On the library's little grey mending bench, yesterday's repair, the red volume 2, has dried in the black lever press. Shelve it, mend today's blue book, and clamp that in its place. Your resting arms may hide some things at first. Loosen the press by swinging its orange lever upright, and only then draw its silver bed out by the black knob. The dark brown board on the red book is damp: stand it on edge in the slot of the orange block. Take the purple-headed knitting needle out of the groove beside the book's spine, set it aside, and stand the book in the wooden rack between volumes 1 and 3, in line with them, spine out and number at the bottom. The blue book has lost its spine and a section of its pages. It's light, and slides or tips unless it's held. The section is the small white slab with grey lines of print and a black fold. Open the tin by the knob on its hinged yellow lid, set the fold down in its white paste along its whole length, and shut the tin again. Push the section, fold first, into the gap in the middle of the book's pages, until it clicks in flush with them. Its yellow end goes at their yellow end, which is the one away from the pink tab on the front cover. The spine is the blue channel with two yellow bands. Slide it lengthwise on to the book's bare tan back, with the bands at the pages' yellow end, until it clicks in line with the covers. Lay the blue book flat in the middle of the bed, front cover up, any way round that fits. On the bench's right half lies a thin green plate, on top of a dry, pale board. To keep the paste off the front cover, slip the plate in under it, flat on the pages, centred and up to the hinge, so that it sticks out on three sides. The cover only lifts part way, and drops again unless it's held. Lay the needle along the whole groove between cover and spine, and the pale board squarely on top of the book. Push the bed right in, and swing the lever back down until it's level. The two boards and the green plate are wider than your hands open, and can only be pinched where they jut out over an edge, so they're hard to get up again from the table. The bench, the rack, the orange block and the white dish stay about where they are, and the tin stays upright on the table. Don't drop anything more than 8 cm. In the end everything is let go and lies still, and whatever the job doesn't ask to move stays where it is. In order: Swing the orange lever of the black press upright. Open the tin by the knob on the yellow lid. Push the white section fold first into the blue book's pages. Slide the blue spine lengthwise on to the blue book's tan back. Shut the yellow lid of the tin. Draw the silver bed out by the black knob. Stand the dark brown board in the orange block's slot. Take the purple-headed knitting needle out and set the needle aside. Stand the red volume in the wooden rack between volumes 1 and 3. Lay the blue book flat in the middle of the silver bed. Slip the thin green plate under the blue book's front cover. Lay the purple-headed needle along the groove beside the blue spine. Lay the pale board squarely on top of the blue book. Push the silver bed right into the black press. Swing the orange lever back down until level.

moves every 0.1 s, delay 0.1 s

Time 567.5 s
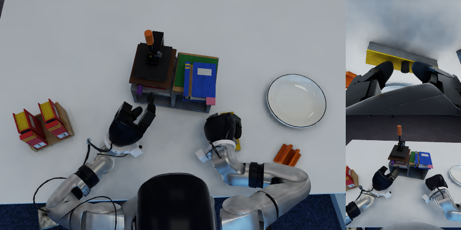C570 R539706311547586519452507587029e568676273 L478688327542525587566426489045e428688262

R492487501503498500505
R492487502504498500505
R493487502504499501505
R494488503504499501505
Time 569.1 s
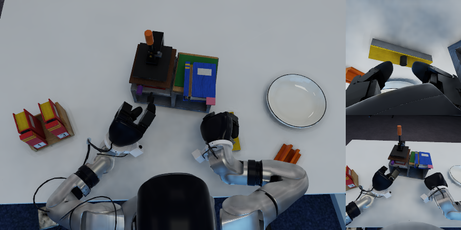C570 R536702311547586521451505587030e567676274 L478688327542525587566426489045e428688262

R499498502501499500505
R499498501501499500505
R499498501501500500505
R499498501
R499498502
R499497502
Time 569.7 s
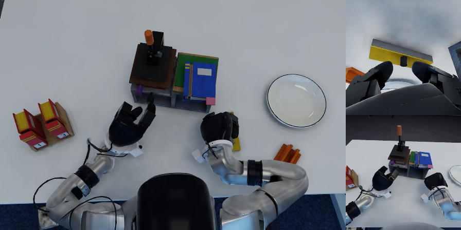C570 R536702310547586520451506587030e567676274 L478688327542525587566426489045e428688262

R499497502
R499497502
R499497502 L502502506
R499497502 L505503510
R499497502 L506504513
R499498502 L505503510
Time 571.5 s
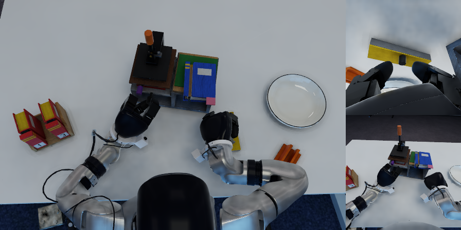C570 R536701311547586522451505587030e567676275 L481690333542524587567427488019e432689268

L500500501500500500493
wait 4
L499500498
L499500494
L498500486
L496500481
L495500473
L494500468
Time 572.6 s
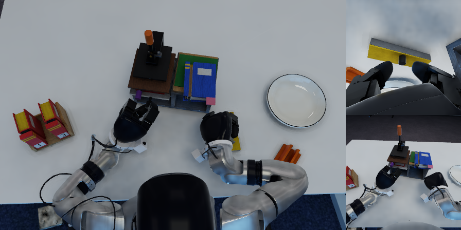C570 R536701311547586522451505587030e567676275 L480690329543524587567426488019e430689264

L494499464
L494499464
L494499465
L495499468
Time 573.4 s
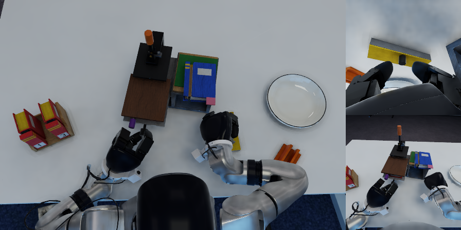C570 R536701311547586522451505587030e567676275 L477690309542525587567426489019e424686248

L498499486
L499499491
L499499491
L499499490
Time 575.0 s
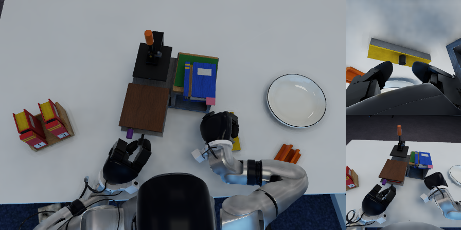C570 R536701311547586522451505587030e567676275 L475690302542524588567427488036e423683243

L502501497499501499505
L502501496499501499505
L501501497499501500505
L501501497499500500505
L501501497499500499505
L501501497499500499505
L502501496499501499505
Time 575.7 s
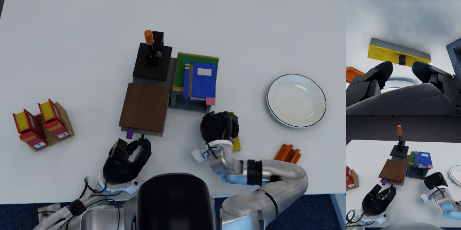C570 R536701311547586522451505587030e567676275 L476690302542524588567427489036e423683243

L502501496499501500505
L501501496499501500505
L501501496
L502501496
L502500496
L502500496
R499498499499492500500 L499499491
R498497498497484500500 L496498487
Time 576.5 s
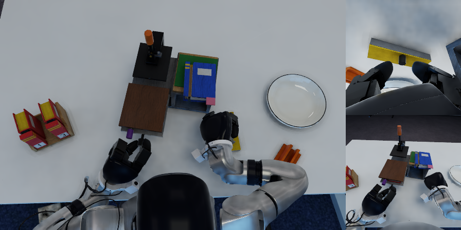C570 R536701311547585523450504587030e568675274 L475690302542525588567427489037e422683243

R495500496496479503500 L493495480
R491502496497477506500 L491493476
R489501497501479510500 L491492482503503503500
R488500497502480512500 L493491492507505508500
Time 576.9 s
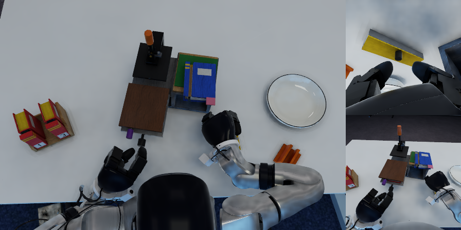C570 R536699312538586534431501573030e572668270 L472689296542526587568428489037e420678239

R486499498504482515500 L495492498508506512500
R485496499506484516500 L495494499508506513500
R484495500507486517500 L496494497508507514500
R485493500508487517500 L496493497508508513500
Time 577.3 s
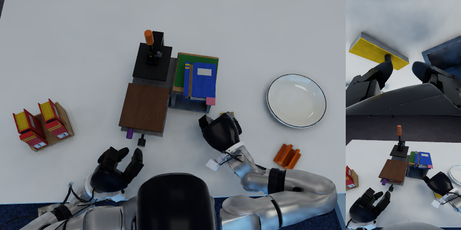C570 R531698312514587546418484555030e575662265 L470687295543524587577440478037e417671241

R487493501508489518496 L496494498507507512500
R487493501508490518500 L497495499506506510500
R486493502508491519500 L499498498503504506500
R486492502509492519500 L500501498501502503500
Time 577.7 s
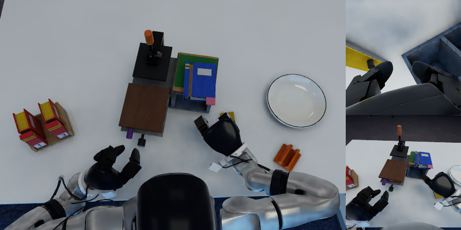C570 R526696313488582556417460540030e576662263 L468684295546524585583454468037e416665243

R486492501509494520500e498517497 L500502498
R486491501509495520500e497520498 L500502498
R485489502510496520500 L500501498
R484487504511496520500 L500501498
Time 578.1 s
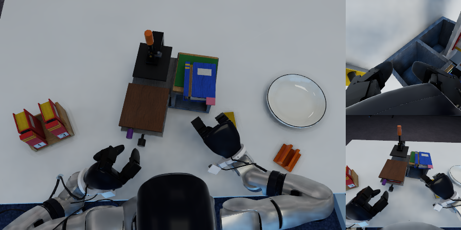C570 R519693313463569563427437527030e575668262 L468684295547524585583455467037e416664243

R484490502510498520494 L500501498
R485491501509499520494 L501501498
R485491501509500520495 L500501498
R485491501509501520500 L500501498
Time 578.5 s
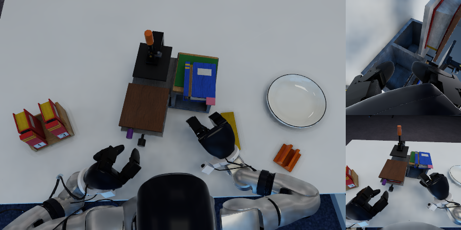C570 R512689314445548568446417515027e571677264 L468684295547524585583456467037e416664243

R484492500509502520500 L501501498
R484492500509503519500 L501501498
R484492499508505518500 L501501498
R485493499507506516500 L500501498
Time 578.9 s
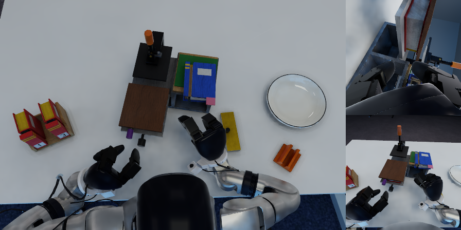C570 R504685314437525573470405506026e564687266 L468684295547524585583456467037e416664243

R489496499505505512500 L500501498
R491499499503504509500
R492500498502504508500
R491499498501503508500
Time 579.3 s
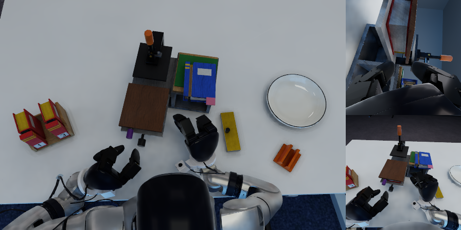C570 R500683315439509579486401501026e556694266 L468684295547524585583456467037e416664243

R491500498501503507500
R491500498500503506500e482512493
R491501499500503506500e481512493
R493500500500503504500 Le501503496
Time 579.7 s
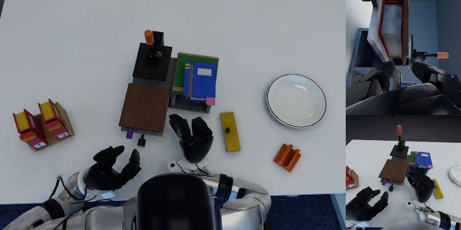C570 R497682315443503582495400500026e550698266 L468684295547524585583456467037e416664243

R495500500 Le501503496
R498501499
R499501498
R498501498
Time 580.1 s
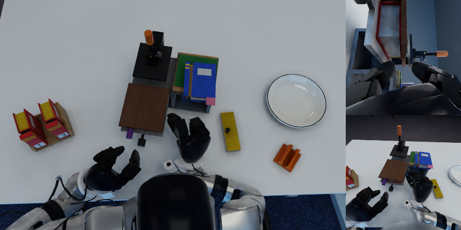C570 R496682315445501583498400500026e547700265 L468684295547524585583455467037e416664242

R498501498
R498501498
R498501498
R498501498
R498501498
R498501498
R498501498
R498500498
hold
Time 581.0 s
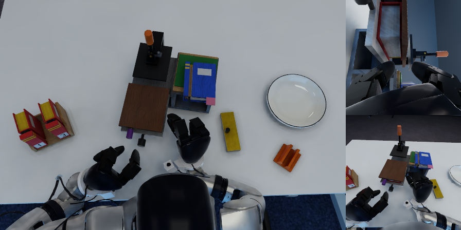C570 R496682315445502583498400500026e547700265 L468684295547524585583456467037e416665242

hold
hold
hold
R497500506
R494500510
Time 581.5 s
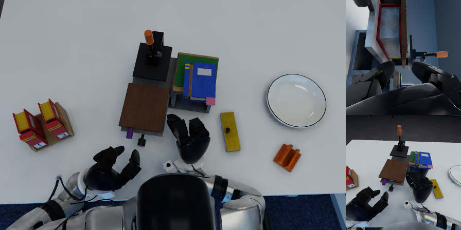C570 R495682315444501583498400500026e546700265 L468684295547524585583456467037e416665242

R493501513
R496503513
R497503511
R498502511
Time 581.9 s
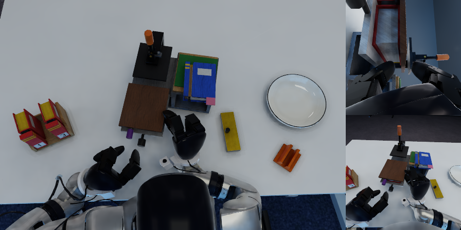C570 R493682318444501583498400500026e544700267 L468684295547524585583456467037e416665242

R498501510
R499500508
R499500507e495502499
R498501507e494502499
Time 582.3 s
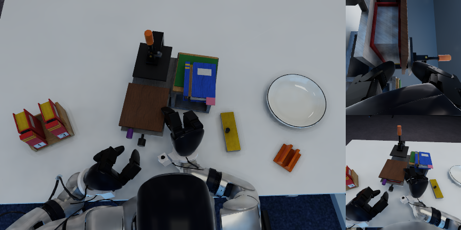C570 R492682320444501583498400500025e542700269 L468684295547524585583456467037e416665242

R498501506
R498501503
R497501502
R497501501
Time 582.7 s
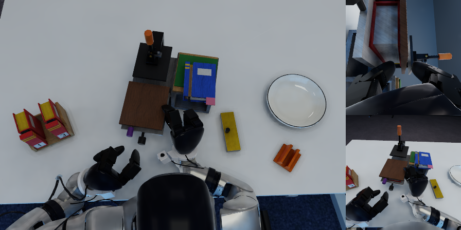C570 R492682321445500584499400500025e541700268 L468684295547524585583456467037e416665242

R497501501
R498501501
R498501501
R498501501
R498501501
R498501501
R498501501
R498501501
hold
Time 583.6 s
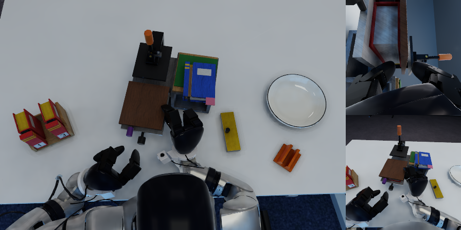C570 R492682321445500583499400500025e541700268 L468684295547524585583456467037e416665242

hold
hold
R499500501500499500476
R500500501500500500477
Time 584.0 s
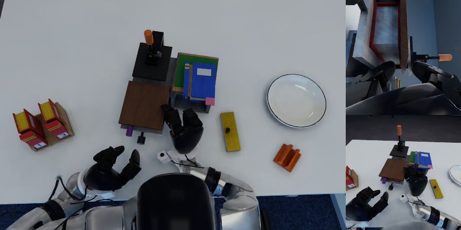C570 R491682321444501583498400500020e541700268 L468684295547524585583456467037e416665242

R500498500501500501486
R502500500
R503500500
R503500500
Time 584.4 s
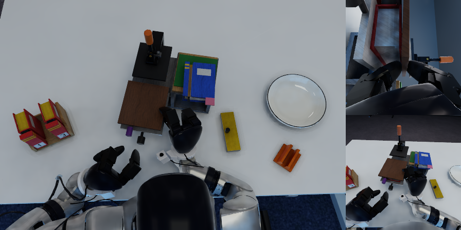C570 R491682321443502582498400500006e541700268 L468684295547524585583456467037e416665242

R503500500
R503500500
R503500500
R503500500
R503500500
R503500500
R502500500
hold
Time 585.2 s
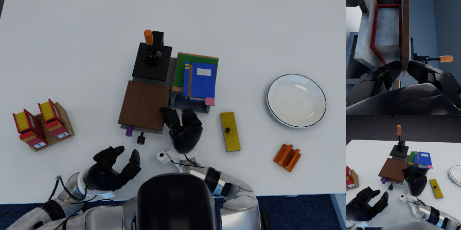C570 R491682321443501582498400500006e541700268 L468684295547524585583456467037e416665242

hold
R504499500
R508499499
R510499499
R511499498
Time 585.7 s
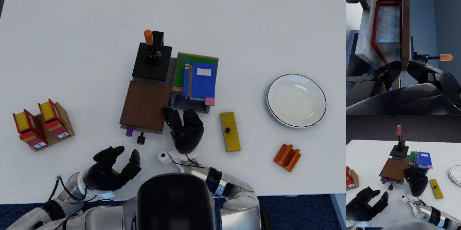C570 R492682321444501583498400500006e542700268 L468684295547524585583456467037e416665242

R507498499
R504498500
R501498501500500500517
R501499501500500500517
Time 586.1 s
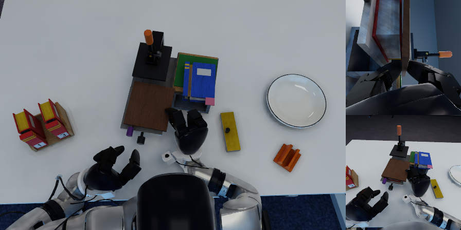C570 R495682321444501583498400500006e544700267 L468684295547524585583456467037e416665242

R501499500500500500512
R501499500500500500509
R501499500500500500507
R501498501500500500506
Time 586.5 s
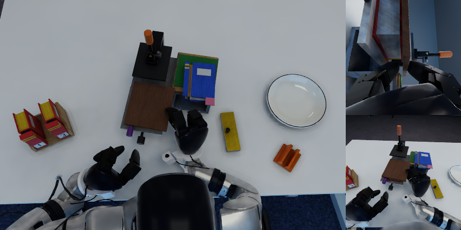C570 R495682321444501583498400500012e544700267 L468684295547524585583456467037e416665242

R501498501500500500505
R500498500500500500505
R497499501500500500505
R494499501501500500505
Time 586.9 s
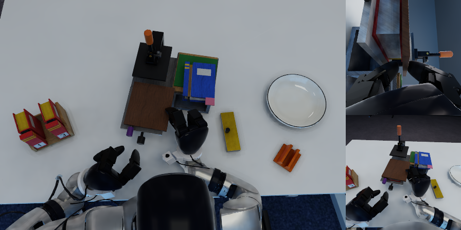C570 R495682321444502583498400501013e544700267 L468684295547524585583456467037e416665242

R492499502501500500505
R491500502501500500505
R491499501501500500505
R493499500501500499505
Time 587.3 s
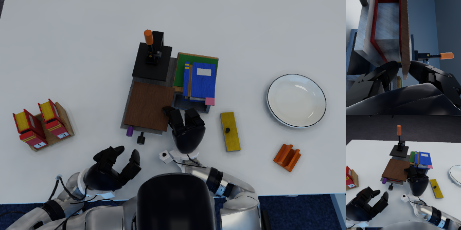C570 R493682322444502583499400501013e542700268 L468684295547524585583456467037e416665242

R496499500501500499505
R498499499501500499505e497502496
R498499499501500499485e497502496
R499499500501500499485
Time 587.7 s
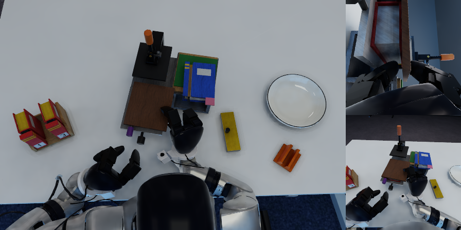C570 R492682321444502583499400501012e541700268 L468684295547524585583456467037e416665242

R499499500501499499492
hold
hold
hold
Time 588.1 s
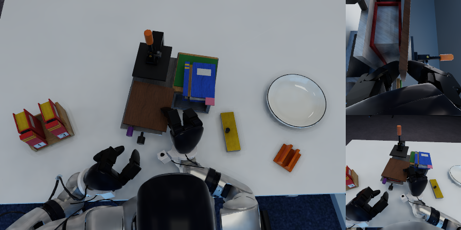C570 R492682321444502583499400501006e541701267 L468684295547524585583456467037e416665242

hold
hold
hold
hold
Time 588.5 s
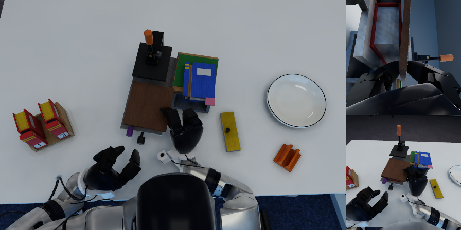C570 R491682321444502583498400501006e541701267 L468684295547524585583456467037e416665242

hold
R500497500
R500495499
R500490499
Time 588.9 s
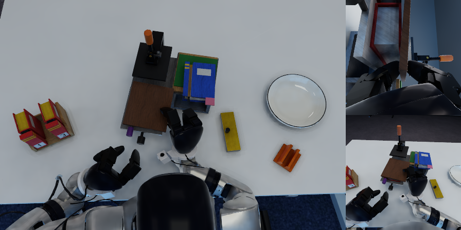C570 R491682321444502583498400501006e541701267 L468684295547524585583456467037e416665242

R500486498
R499482496
R499480495
R515470493502500498497
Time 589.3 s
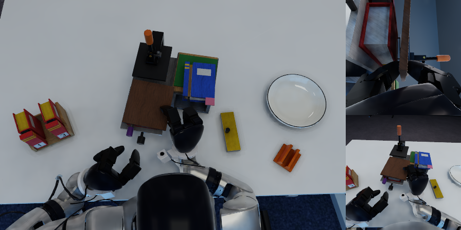C570 R491678321444503583497400502006e542700268 L468684295547524585583456467037e416665242

R532461491503500495497
R541462491503501494497
R538465491503501496497
R536470492502501496497
